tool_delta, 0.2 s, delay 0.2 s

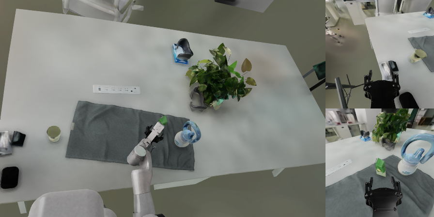R 367 1134 537, 51 42 75, 83 0 -56, 69. L -393 1116 376, 8 60 80, 100 -2 -8, 70. Camera 1236, 29 82 50, 94 -34 0

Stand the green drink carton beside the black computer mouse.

R501491526483500509501
